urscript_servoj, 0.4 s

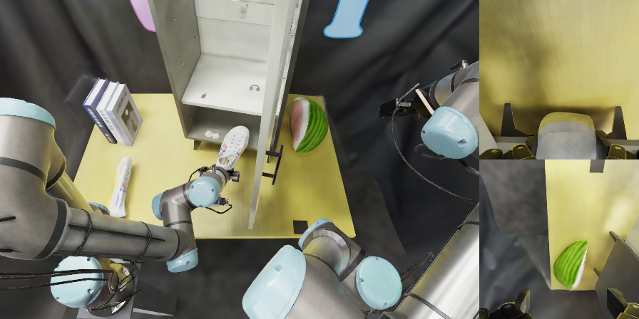R joints 44 -126 110 -94 -69 -42, 377 -443 531, 47 3 -88, 0 100 3, 88. L joints 15 -81 140 -168 -52 -59, 396 34 202, 66 -10 -74, 16 99 0, 66. Camera -97 -23 1053, 54 0 -84, 1 -100 1
servoj([0.7746, -2.1934, 1.9196, -1.6383, -1.2110, -0.7303]) # right
rq_move(0) # right
servoj([0.2582, -1.4179, 2.4402, -2.9392, -0.9117, -1.0381]) # left
rq_move(64) # left

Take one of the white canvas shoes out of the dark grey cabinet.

servoj([-0.0303, -1.6202, 2.6491, -2.7504, -0.7999, -1.3479]) # left
rq_move(182) # left
